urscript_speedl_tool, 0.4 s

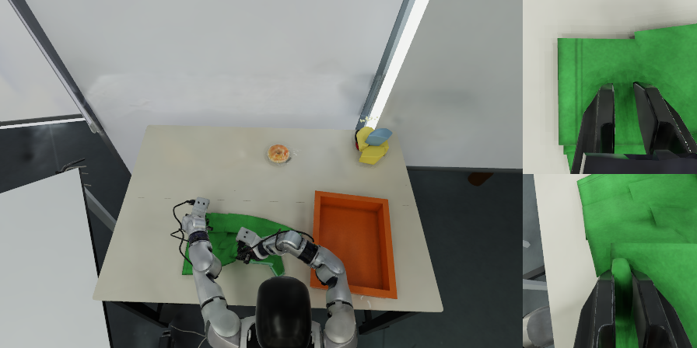R -73 1024 344, -74 67 0, 28 31 91, 12. L -217 1103 507, 11 88 46, 97 0 -24, 15. Camera 1122, 0 84 55, 100 0 0

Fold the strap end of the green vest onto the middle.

speedl(in_tool([-0.073, 0.103, 0.065, 0.07, 0.01, 0.10]), a=5) # right
rq_move(255) # right
speedl(in_tool([0.009, -0.004, -0.023, -0.03, 0.03, -0.01]), a=5) # left
rq_move(211) # left
